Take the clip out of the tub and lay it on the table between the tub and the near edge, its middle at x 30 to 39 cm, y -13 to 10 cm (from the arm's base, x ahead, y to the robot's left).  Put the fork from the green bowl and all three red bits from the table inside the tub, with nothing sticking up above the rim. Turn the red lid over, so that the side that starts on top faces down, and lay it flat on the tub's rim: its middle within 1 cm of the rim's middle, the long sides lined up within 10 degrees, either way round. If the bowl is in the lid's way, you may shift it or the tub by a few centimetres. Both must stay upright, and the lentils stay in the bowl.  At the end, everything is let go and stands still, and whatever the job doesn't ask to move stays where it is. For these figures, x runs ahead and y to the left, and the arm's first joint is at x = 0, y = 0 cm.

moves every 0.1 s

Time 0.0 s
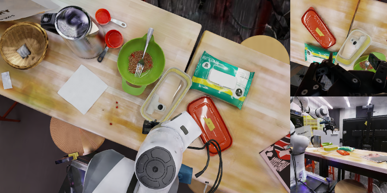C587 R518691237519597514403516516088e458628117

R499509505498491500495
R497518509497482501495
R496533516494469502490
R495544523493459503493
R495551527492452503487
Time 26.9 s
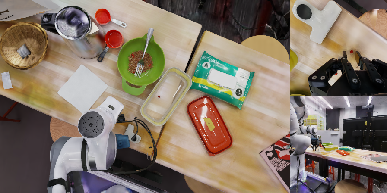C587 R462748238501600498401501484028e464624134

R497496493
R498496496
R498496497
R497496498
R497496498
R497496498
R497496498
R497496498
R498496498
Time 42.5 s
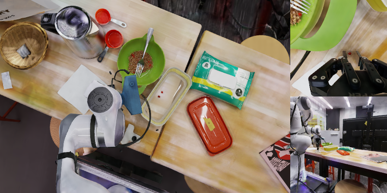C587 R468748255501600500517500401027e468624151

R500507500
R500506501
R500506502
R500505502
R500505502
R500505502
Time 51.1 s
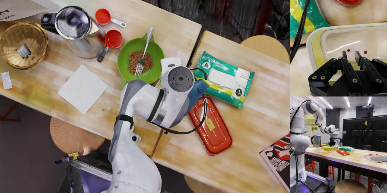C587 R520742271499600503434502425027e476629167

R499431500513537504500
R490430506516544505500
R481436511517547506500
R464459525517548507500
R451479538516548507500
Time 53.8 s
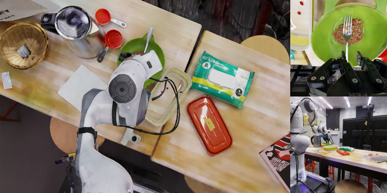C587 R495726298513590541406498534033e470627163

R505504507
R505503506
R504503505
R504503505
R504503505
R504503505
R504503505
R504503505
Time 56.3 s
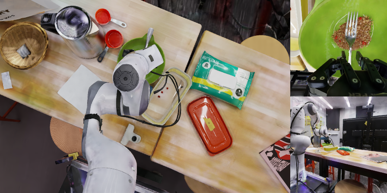C587 R497737304514592538406500533033e472631173

R502504507
R502501505
R501498503
R501498503
R501498502
R501498502
R501499502
R501499502
R501499502
R501499502
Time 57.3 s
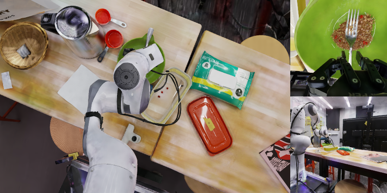C587 R497738305514592538406500533033e472631175

R501499502
hold
hold
hold
R500500498
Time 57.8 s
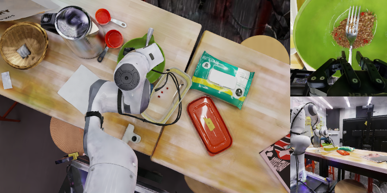C587 R498738306514591540405500532033e472631175

R500500497
R500500497
R500500497
R499500497
R499500497
R499500497
R499500497
R499500497
R499500497
R499499498
R499498498
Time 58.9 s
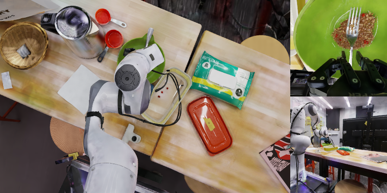C587 R498738305514591540405500532033e472631175

R499498499
R499498499500500500467
R499498499500500500467
R499498499500500500470
R499498499500500500479
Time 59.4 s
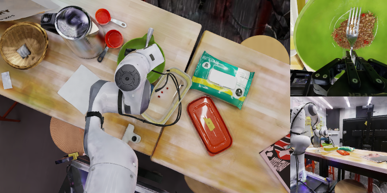C587 R498738305514591540405500532009e472631175

R499498499500500500489
R499498499500500500493
R499498499500500500493
R499498499500500500493
R499498499
R499498499
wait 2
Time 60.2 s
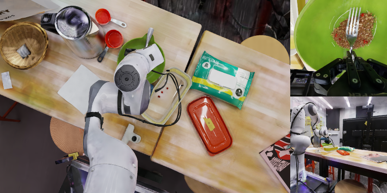C587 R498738305513591540405500532007e472631175

hold
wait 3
R500486498497500501493
R499472497494500502493
R501450491488501504493
R504433487485502505493
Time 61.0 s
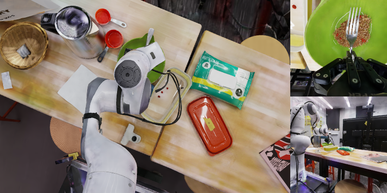C587 R498731302512594533406500533007e472630171

R515441470484505507493
R525458454484509508493
R533482440485512508493
R537498433485513508493
R537505431486514507493
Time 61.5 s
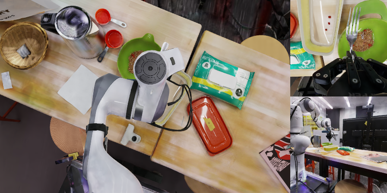C587 R509718283507599513411500545007e472626161

R535508430487514507493
R528512439490512506493
R522516447492511506493
R512521465494508505493
R505524478496505503493
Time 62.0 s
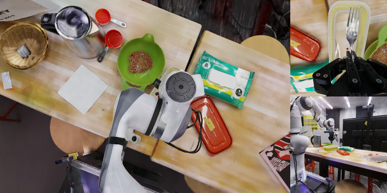C587 R519723263501600501418501557007e473625155

R500521490498503502493
R499517498
R500510504
R502506506
R502503508
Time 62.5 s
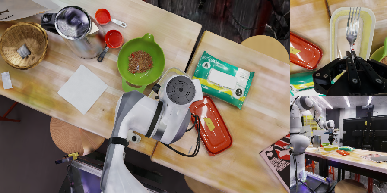C587 R519728259500600498418501557007e473625155

R502502508
R502502508
R503502508
R503502508
R503502508
R502502508
R502502508
R502503507
R502503506
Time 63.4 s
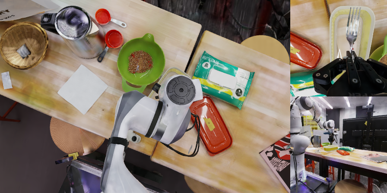C587 R519728260500600499418501557007e473625155

R502503506
R502503506
R502503506
R502503505
R501502504
R500501503
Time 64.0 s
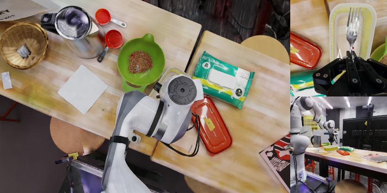C587 R519729261500600500419500558007e474625155

R499499503
R499498502
R500498502
R501498501
R501498501
R501498501
R501498501
R500498501
R500508501
R500517501
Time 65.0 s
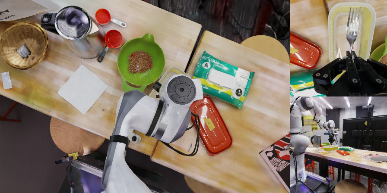C587 R519729261500600500419500558007e474625156

R500529501
R500539499
R499539498
R499536497
R499526497
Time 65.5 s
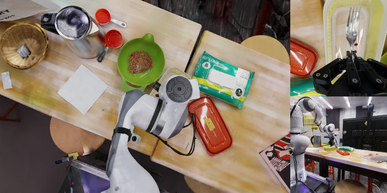C587 R520742262500600499419501559007e475627161

R498518497
R498510497
R498504497
R498502496500499500514
R498501496500499500512
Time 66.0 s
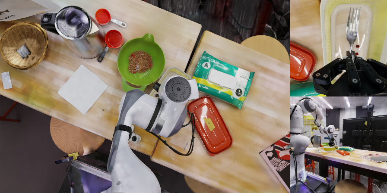C587 R520745262500600499419501559012e476627163

R498501496500499500512
R498501496
R498501496
R498501496
R499500497
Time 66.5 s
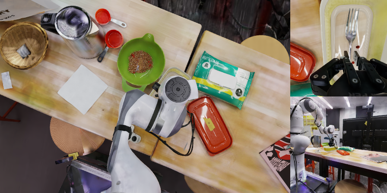C587 R519746262500600499419501559020e476627163

R499499497
R499498498
R500498498
R500498498
R500498498
R500497498
R500497498
R500497498
R500497498
R500498498
R500498498
hold
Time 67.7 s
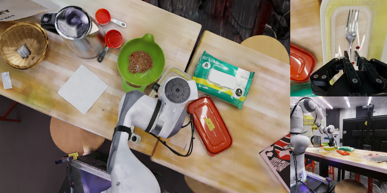C587 R519745261500600499419501559020e476627163

hold
hold
hold
hold
hold
hold
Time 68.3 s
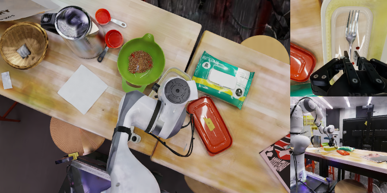C587 R519745261500600499419501558020e475627162

R501485500
R501471500
R504449499
R508432498499499501500
R532437496498495500513
